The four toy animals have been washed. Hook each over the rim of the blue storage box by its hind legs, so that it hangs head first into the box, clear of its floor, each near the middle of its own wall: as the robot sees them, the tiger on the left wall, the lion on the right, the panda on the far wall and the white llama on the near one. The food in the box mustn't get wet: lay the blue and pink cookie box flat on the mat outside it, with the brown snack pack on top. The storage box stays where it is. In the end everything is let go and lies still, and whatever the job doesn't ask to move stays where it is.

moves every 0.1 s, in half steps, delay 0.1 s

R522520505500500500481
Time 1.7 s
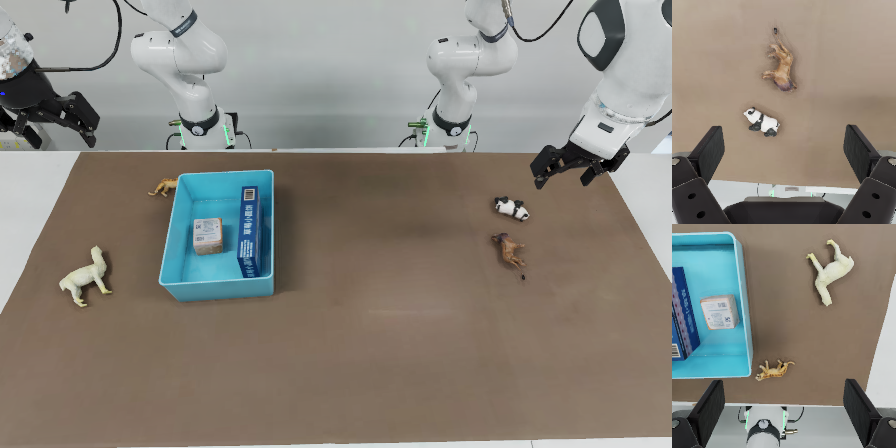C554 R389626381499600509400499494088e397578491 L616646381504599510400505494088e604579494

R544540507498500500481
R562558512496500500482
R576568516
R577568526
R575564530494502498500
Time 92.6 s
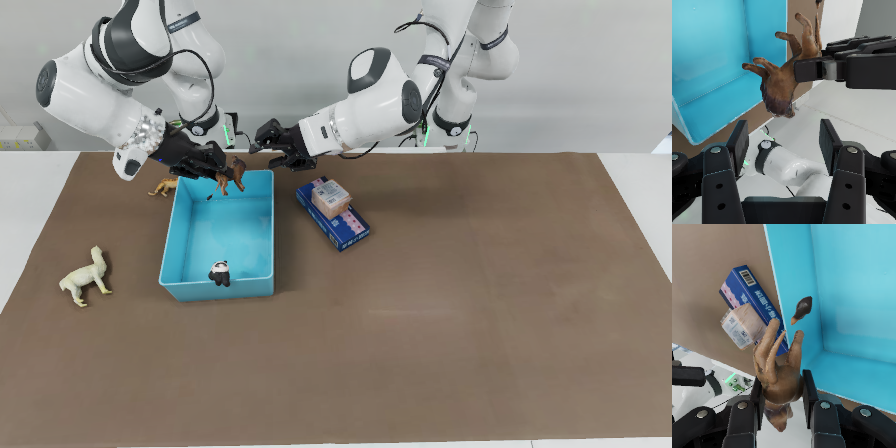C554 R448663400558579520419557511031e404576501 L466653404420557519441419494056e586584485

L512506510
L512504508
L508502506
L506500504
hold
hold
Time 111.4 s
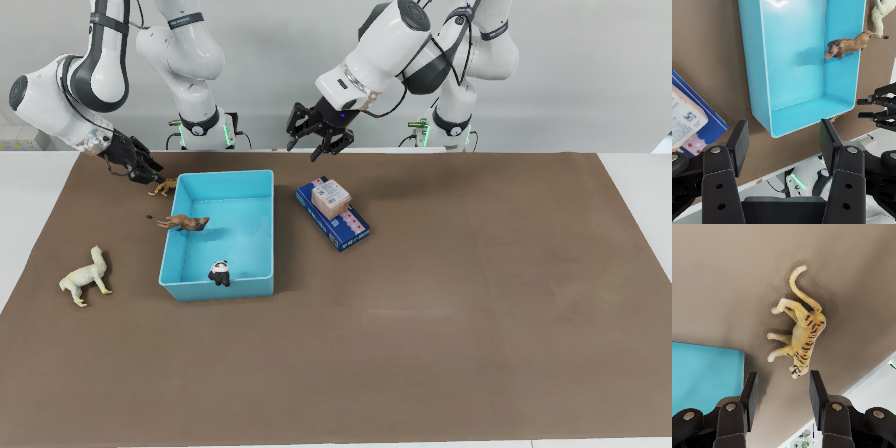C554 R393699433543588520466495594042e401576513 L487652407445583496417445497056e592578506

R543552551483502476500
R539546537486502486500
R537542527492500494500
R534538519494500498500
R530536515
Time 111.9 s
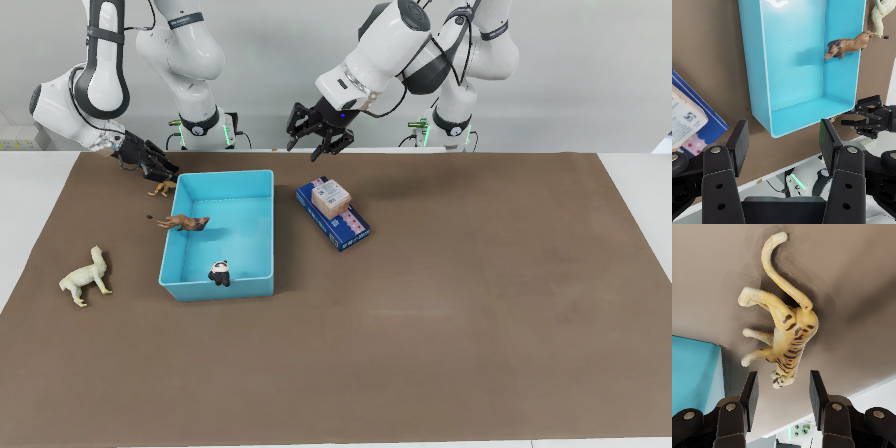C554 R399707441558580513467508594042e400576514 L487652407445583496417445497056e592578506

R526534513
R520528512
R516524510
R514524510
R516524510
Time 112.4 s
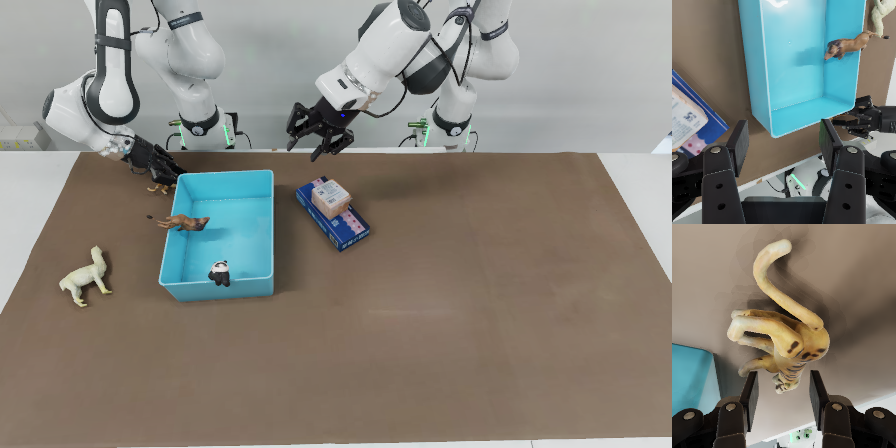C554 R403712442558580512468509594042e399576512 L487652407445583496417445497056e592578506

R516526512
R518526512
R514520512
R510518514
R506518516
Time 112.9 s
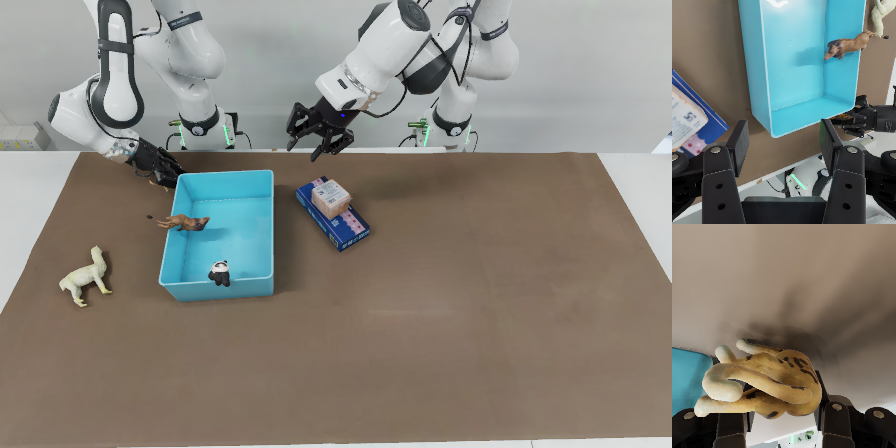C554 R405714442559580512468510594042e399575511 L487652407445583496417445497056e592578506

R504516514
R504516514498498502460
R502514514500498502460
R502514516500498502460
R500514516502498502468
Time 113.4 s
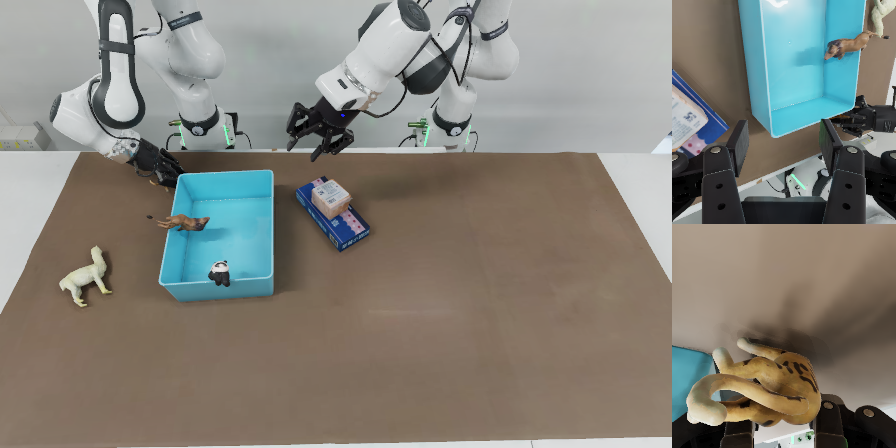C554 R405714442559580511468511594033e399575510 L487652407445583496417445497056e592578506

R500514516500498502468
R500514516500498502468
R500514516
R500514516
R500514516
R498516516
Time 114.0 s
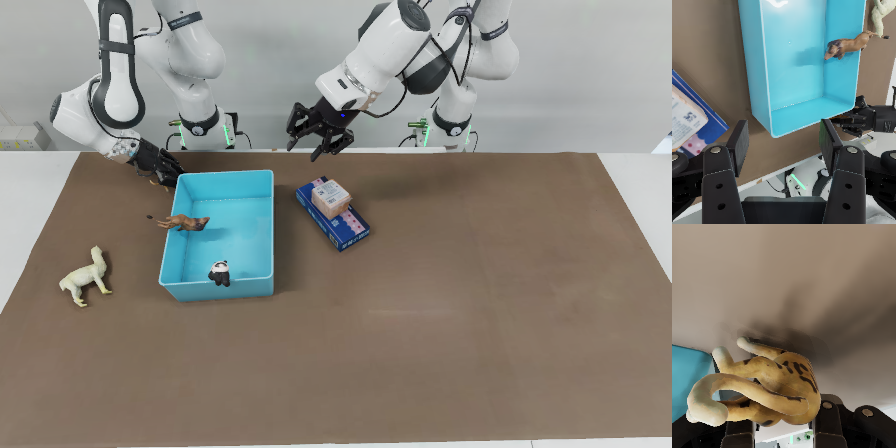C554 R406714442559580511467511594032e399575511 L487652407445583496417445497056e592578506

R498516516
R498516514
R498516514
R498516514
R498516514
R498516514
R498516514
R498516514
R482488510500496504490
R468462505498492502490
R454438501496490502490
R458408495492484502477
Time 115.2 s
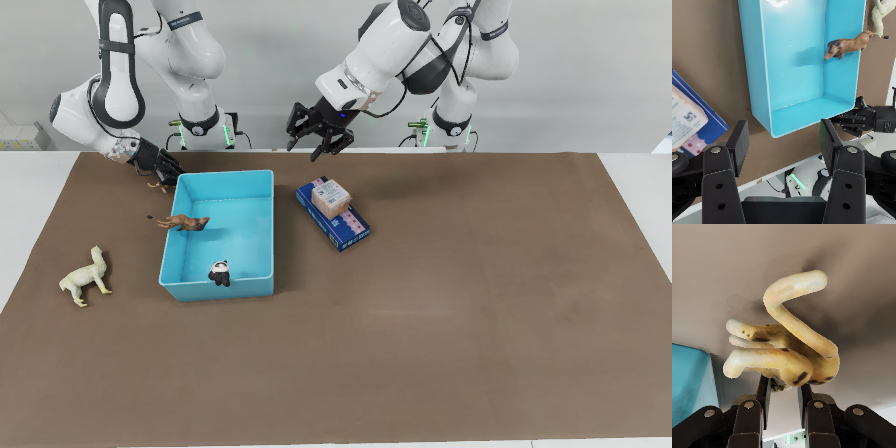C554 R405714442559580512465512593022e399576511 L487652407445583496417445497056e592578506

R468388489488478500482
R480378490484474502482
R486404498488480502482
R492408502488478502490
R500408502488474502490
